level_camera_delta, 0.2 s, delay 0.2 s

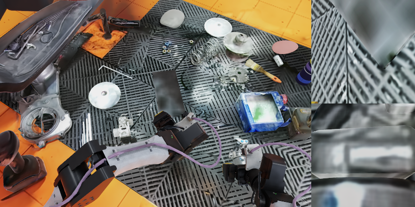R 304 830 241, -7 76 65, 100 1 9, 94. L 38 779 384, -16 56 82, 56 73 -39, 56. Camera 854, 0 86 51, 100 0 0

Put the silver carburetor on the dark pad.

R501494508505500499459 L445476464507472461512
